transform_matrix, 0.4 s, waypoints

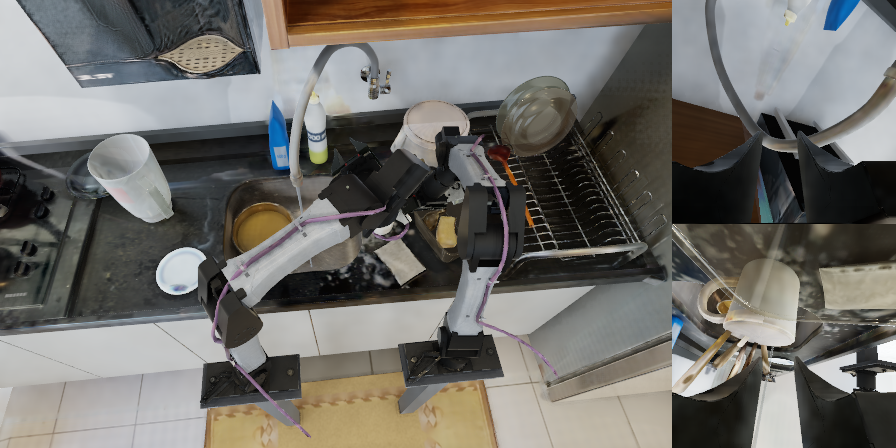R 363 -165 118, 8 41 -91, -97 -17 -16, 30. L 333 -23 385, 91 9 -41, -29 85 -45, 33. Camera -196 34 983, 52 -3 -85, -9 -100 -2
right matrix: 0.216 -0.973 0.079 0.363 -0.898 -0.167 0.407 -0.165 -0.383 -0.159 -0.910 0.118; gripper: 0.030
left matrix: -0.310 -0.289 0.906 0.333 -0.524 0.847 0.091 -0.023 -0.793 -0.446 -0.414 0.385; gripper: 0.033

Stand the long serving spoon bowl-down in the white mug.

right matrix: 0.215 -0.973 0.084 0.355 -0.901 -0.164 0.402 -0.186 -0.377 -0.162 -0.912 0.186
left matrix: -0.310 -0.288 0.906 0.333 -0.524 0.847 0.090 -0.023 -0.794 -0.447 -0.413 0.385
